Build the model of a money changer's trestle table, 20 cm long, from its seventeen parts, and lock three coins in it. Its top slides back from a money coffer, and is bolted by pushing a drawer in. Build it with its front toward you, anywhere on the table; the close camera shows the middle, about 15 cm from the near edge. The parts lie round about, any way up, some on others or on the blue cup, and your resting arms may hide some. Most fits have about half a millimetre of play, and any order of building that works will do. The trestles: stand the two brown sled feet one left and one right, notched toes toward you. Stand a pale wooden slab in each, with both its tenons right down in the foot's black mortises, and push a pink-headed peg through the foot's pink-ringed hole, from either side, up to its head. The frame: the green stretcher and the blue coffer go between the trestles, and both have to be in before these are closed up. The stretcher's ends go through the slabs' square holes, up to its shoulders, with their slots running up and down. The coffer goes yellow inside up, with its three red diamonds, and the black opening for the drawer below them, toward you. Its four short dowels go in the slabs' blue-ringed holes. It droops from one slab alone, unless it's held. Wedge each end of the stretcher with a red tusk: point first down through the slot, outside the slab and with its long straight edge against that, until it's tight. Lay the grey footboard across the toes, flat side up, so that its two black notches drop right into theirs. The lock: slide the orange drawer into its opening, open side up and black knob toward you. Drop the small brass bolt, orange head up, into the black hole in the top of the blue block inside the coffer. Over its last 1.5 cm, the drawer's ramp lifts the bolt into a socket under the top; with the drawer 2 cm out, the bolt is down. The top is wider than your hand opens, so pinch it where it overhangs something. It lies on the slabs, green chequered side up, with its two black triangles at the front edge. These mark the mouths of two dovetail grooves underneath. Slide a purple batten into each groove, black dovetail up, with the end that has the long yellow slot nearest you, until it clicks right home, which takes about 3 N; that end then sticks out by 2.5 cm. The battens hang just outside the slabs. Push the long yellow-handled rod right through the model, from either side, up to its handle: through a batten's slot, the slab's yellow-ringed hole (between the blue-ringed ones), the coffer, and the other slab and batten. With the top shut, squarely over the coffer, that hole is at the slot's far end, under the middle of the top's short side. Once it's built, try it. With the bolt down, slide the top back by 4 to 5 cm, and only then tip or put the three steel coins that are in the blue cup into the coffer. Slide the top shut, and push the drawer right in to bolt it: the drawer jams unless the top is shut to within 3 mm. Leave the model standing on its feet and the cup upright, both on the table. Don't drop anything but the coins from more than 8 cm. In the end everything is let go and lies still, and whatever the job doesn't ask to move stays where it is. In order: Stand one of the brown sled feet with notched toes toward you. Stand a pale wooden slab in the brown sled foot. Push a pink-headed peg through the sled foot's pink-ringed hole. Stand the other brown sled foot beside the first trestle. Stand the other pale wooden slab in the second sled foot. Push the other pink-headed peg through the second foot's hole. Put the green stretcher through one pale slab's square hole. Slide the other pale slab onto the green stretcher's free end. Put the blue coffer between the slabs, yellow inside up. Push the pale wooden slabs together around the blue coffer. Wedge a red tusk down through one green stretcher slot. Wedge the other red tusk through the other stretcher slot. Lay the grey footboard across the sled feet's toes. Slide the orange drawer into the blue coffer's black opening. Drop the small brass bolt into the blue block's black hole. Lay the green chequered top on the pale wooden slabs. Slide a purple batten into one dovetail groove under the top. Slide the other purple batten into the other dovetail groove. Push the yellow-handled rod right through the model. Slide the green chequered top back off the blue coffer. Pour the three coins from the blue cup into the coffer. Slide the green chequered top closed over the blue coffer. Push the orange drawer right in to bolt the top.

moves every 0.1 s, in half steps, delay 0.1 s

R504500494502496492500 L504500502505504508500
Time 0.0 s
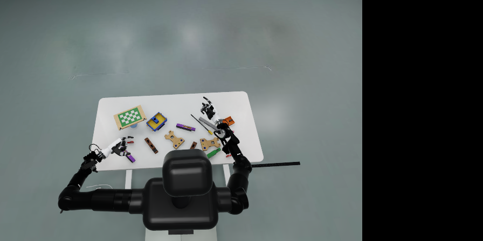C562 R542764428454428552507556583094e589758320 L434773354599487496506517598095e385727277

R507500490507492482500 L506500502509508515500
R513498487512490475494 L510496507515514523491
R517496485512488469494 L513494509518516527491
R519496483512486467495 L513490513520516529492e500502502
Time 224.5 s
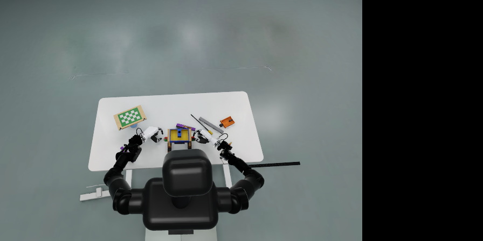C562 R526805381400500496496500600006e602763303 L473822390579561490523487596027e417764306

R504518498
R504518498
R504518498
R504518498
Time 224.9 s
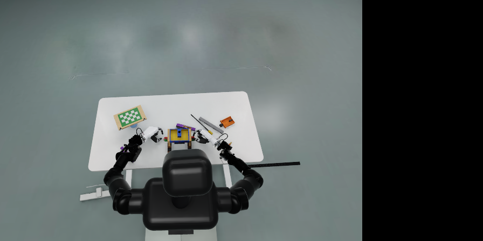C562 R526805381400499495496499600006e601764303 L473822390579561490523487596027e417764306

R506518498496500496498
R506516496496500496498
R506516496496502494498
R506518496496502494498
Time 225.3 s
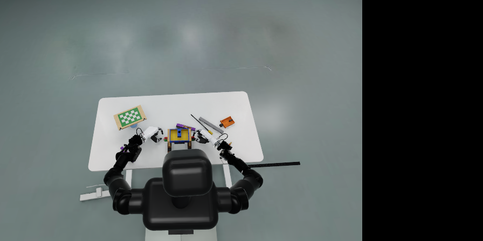C562 R526805381400499495495499600006e601764303 L473822390579561490523487596027e417764306

R506518496
R506516496
R506516496
R506518496
R506518496
R506516496
R506516496
R502510498
R500502500
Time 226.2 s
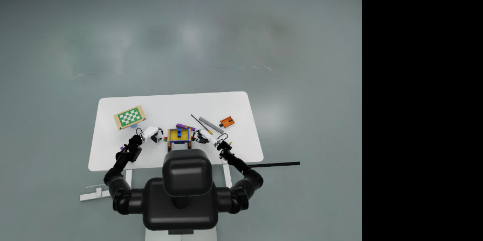C562 R526805381400500496496499600006e601764303 L473822390579561490523487596027e417764306

R500502500496500498528
R500504500498500498528
R502502500500500498515
R502500500500500500505
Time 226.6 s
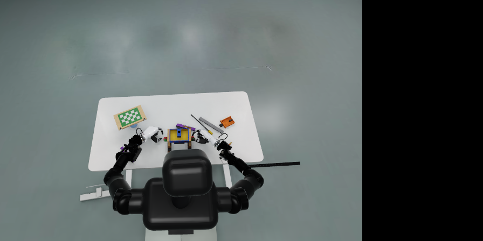C562 R526806381400502496496501600022e602763303 L473822390579561490523487596027e417764306

hold
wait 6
R504496500
R506492498
R518480497
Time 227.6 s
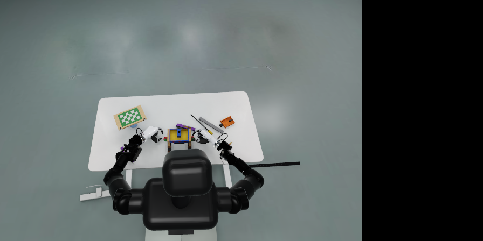C562 R527805381400501496496501600022e603762303 L473822390579561490523487596027e417764306

R528472498
R542478505498506494507
R548486509497512488507
R555502513493518482512
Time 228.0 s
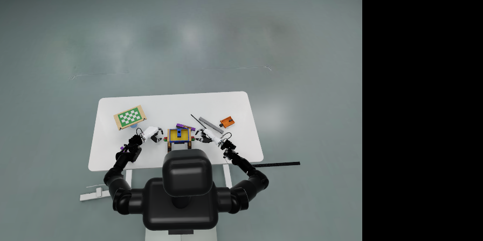C562 R534801382400505500500503600026e608758301 L473822390579561490523487596027e417764306

R559514516491522477511
R561520518491524475514
R561520518491526475511
R561520518491526475512
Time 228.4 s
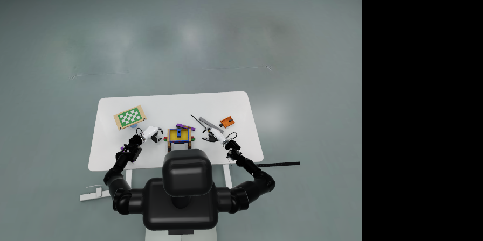C562 R547806385404523517519508598040e612754298 L473822390579561490523487596027e417764306

R561518518491524475510
R559518518491524475507
R559518520491526475500
R557518520491526475496
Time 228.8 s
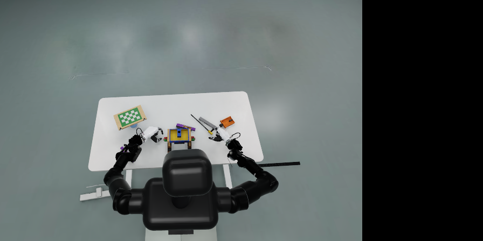C562 R560811389415542532539510592046e614751298 L473822390579561490523487596027e417764306

R557518520491524475500
R555518519491524475493
R551518519493522478493
R529510514497514486500
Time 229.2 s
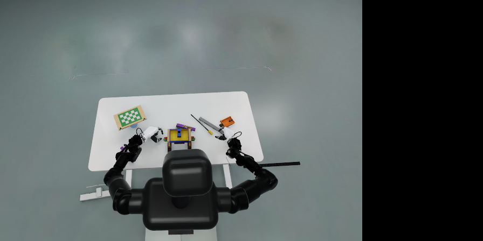C562 R573815393431558542556507583043e613750301 L473822390579561490523487596027e417764306

R523508511497512490495e493488524
R525510512495512488495e492486526
R529506514497512486500
R521504511499510490500
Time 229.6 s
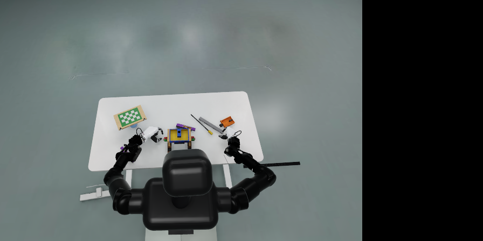C562 R579817394440565546564504577038e611749305 L473822390579561490523487596027e417764306

R510504507498506496500
R508502506498504496500
R510504507498504494500e494466532
R513500509498506494500
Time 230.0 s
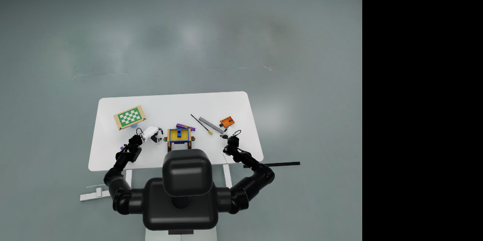C562 R581819395444568547567504574038e610747308 L473822390579561490523487596027e417764306

R513494511500506494500
R513496509500504494500
R511498509500502494500
R504498506e493486516
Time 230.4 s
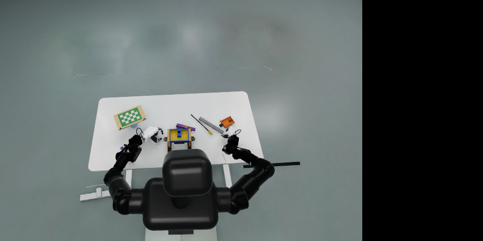C562 R584819396449571548570502572038e609742313 L473822390579561490523487596027e417764306

R498498504e495490512
R496496504
R496498502
hold
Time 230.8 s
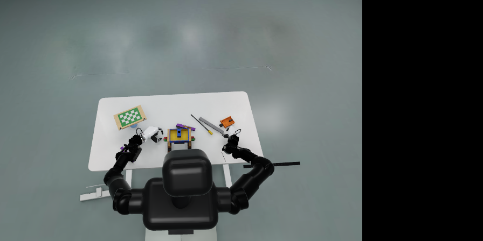C562 R584819396449571549570501572037e608741314 L473822390579561490523487596027e417764306

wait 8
R496506506
R491512509
R491512509
R494508504
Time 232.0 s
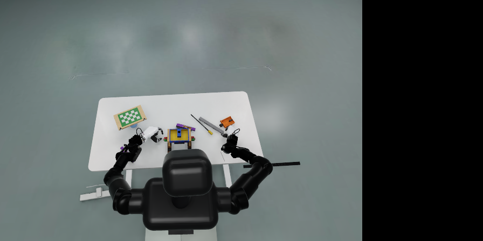C562 R582820398449571549570501572037e607742316 L473822390579561490523487596027e417764306

R496510504
R496512506e487494515
R494512506e485494519
R493504512
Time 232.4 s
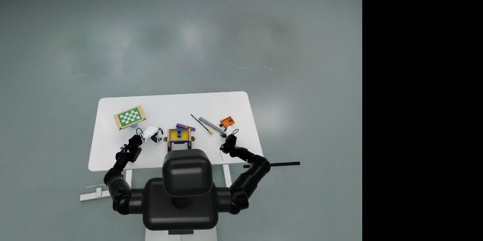C562 R581823399449571548570501572037e605742317 L473822390579561490523487596027e417764306

R496504508500500500465
R500502502500502500465
R500500500500500500484
R500500500500500500484
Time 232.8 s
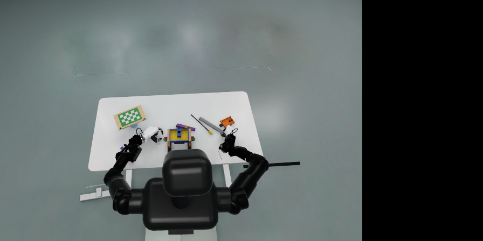C562 R581823399449571549570501571020e604742319 L473822390579561490523487596027e417764306

R500500500500500500484
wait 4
R500484502
R498470502
R491442517509498509490
R480422529515498515490
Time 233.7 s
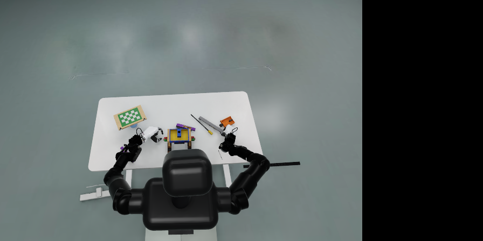C562 R579818400447569549569502572021e605739318 L473822390579561490523487596028e417764306

R469408540523496515490e512464499
R459402546527492518490e508468500
R453404543529486516490
R451404541531484514490
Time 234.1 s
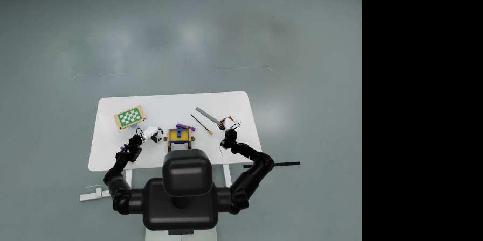C562 R571799409436552557565497576021e607734318 L473822390579561490523487596028e417764306

R446412535531480510490
R442416530532478508490
R439424518532478506490
R435428512532478504490
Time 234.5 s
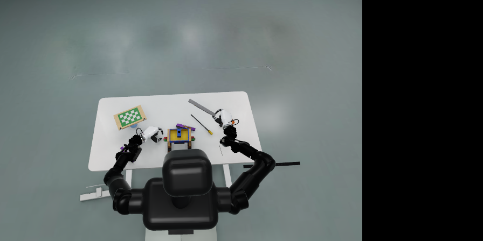C562 R559781415425535556554482582021e607733318 L473822390579561490523487596028e417764306

R430432504530476502490
R428432498530476500490e496526496
R427426489532476500490e498530494
R431432480530480502490
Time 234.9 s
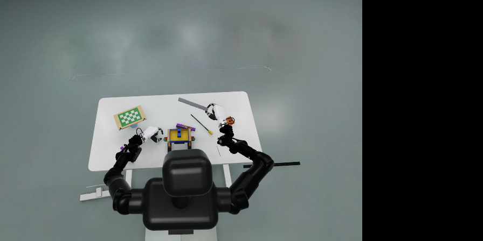C562 R544767414416523549539462584021e606735318 L473822390579561490523487596028e417764306

R433422474532480500490
R436412470532480498490
R444408466532484498490e500512494
R452404465534488498490e502518492
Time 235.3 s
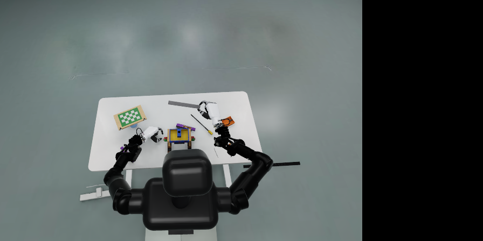C562 R531749408410514541526442577021e606736318 L473822390579561490523487596028e417764306

R464408462530492500490
R467404458530492498490
R475396452534496496490
R481396451534498496490e507510488
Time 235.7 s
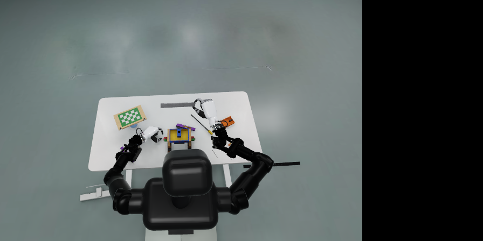C562 R524729400408506539521425562021e607736317 L473822390579561490523487596028e417764306

R489402445532502498490e509516485
R498410442530506498490
R506436442524510493490
R513456445519516491490e506552472
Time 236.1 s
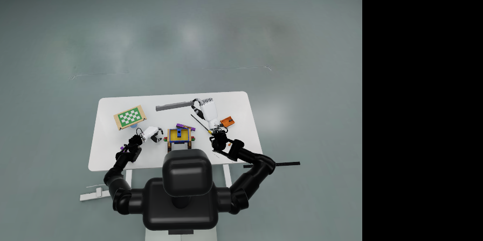C562 R522711388410500544520412543021e608739315 L473822390579561490523487596028e417764306

R516512471500518492490e494590466
R518562499484516497490
R512568507484512495490
R508564506484508495490
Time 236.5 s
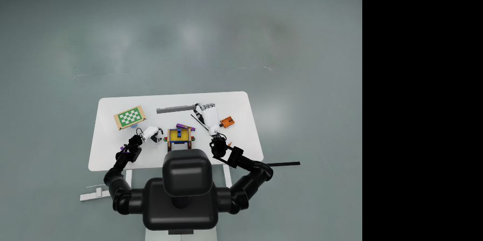C562 R525717385416507553520412543021e607750309 L473822390579561490523487596028e417764306

R505570510480506497490
R505572512480506495490e486544475
R505548508488504497490e485540479
R504550506486504497490
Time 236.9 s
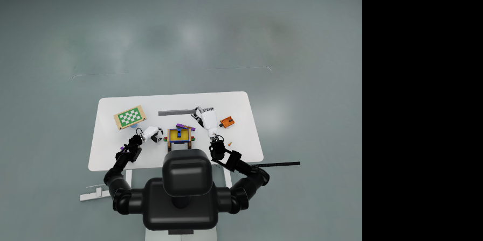C562 R526730386418516555519417552021e605758305 L473822390579561490523487596028e417764306

R504564506484504495490
R504576506480504495490e484538471
R504552504486504497490e478542473
R504552502486502499490
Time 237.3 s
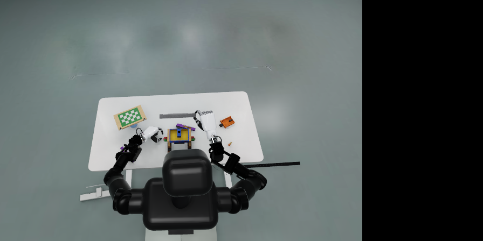C562 R526741387420525555518422561021e603764301 L473822390579561490523487596028e417764306

R504564500484502497490
R504578500480504495490e484530471
R502552500486502497490e480532475
R502550496486502499490
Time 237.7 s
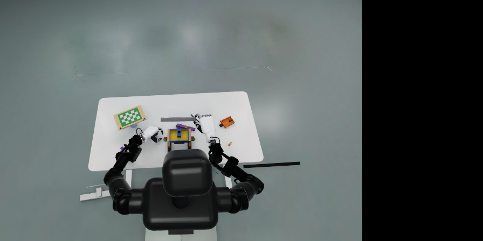C562 R526753387421532553517429568021e600768297 L473822390579561490523487596028e417764306

R502562494484502495490
R502578494482502495490
R502552496488502497490e485520477
R502550492486502497490e484522475
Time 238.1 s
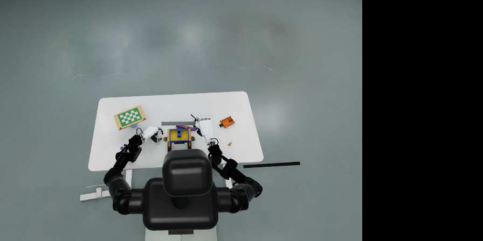C562 R527765386423540550515435575021e599771293 L473822390579561490523487596028e417764306

R503562488484502497490
R501574484482502495490
R501552488486500497490
R501550488486500497490
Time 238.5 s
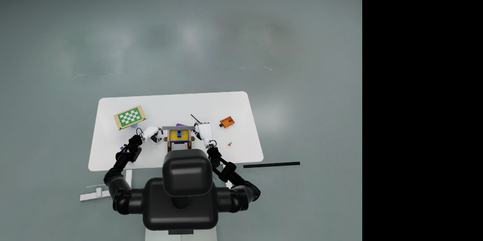C562 R527776383424546546515443581021e596774289 L473822390579561490523487596028e417764306

R503562484484502495490e489512477
R503576480480502495490e488514473
R501548486488500497490
R501546482488500497490
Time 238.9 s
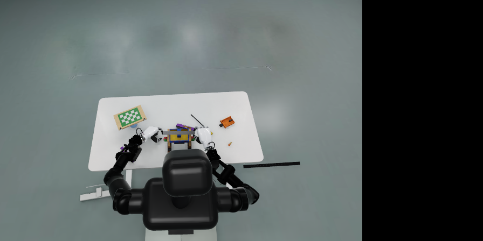C562 R527787381426553542514451586021e595776286 L473822390579561490523487596028e417764306

R500560474484500497490
R502572468480500495490
R502566472482500495490
R502588462476498493490
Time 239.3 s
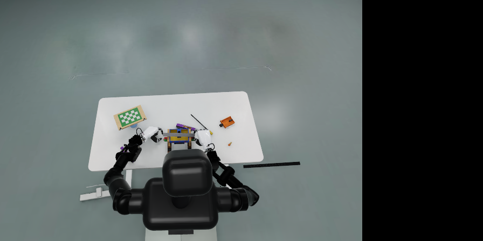C562 R527792378426554541515455588022e595776284 L473822390579561490523487596028e417764306

R499598456473498490490
R499604452473496490490
R497606450473496490490
R501548478488500495492
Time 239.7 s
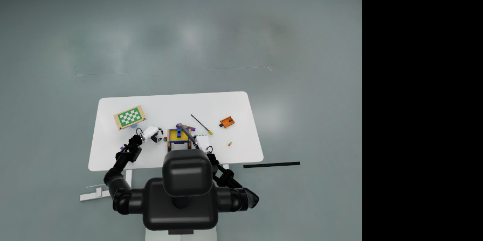C562 R527808371429563531512467594000e595777281 L473822390579561490523487596028e417764306

R501522490494500498500
R500500500500500500500
R500500500
hold
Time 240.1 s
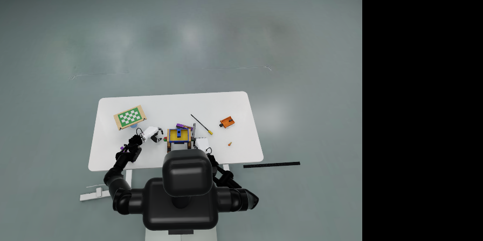C562 R527809371429563531512468594000e594777280 L473822390579561490523487596028e417764306

R500504498
R500504498
R500504498
hold
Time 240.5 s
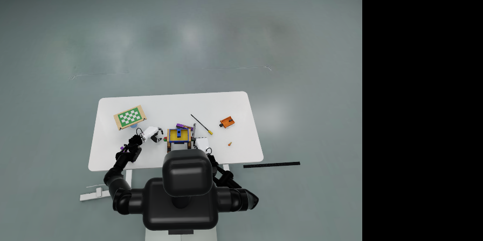C562 R527809370429563531512468594000e595777280 L473822390579561490523487596028e417764306

hold
R514502497498500500514
R528502494500500500506
R552494509508502498524
R565490522512502499525
R555494521510502499515
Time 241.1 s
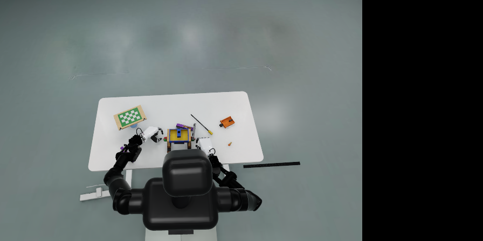C562 R535808372428561534513464592021e598775278 L473822390579561490523487596028e417764306

R546494533514502501531
R543488549520500503530
R545488553520502503517
R515494551520498507495
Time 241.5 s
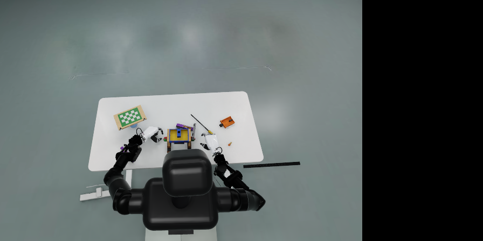C562 R543806380427555541514453587048e600773280 L473822390579561490523487596028e417764306

R487500547519494509493e485506543
R477502543517494509500e481506545
R484500531512496507500
R483500521508498504494
